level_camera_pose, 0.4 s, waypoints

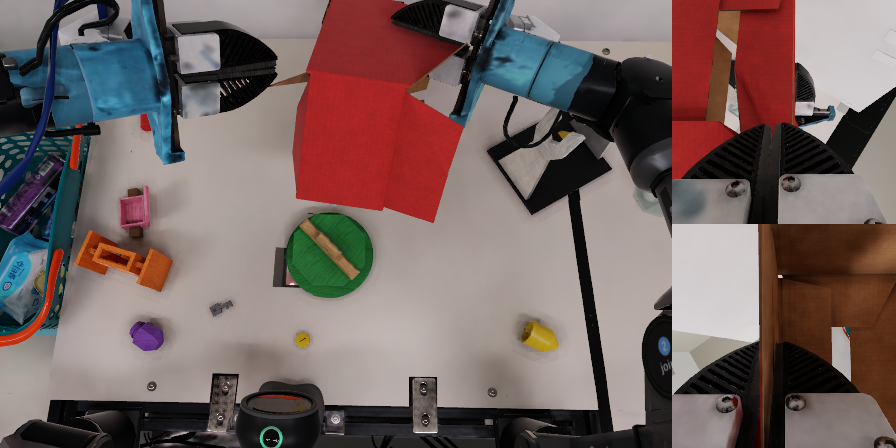R 70 439 352, -86 16 49, -14 84 -53, 3. L -73 379 264, 82 40 42, 13 -83 54, 0. Camera 700, -1 96 27, 100 1 0
R517610338414516549486584447003 L482595316582540542513417554000

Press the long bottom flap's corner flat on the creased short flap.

R517610338414516549486584447000 L487601309582538542511416554000
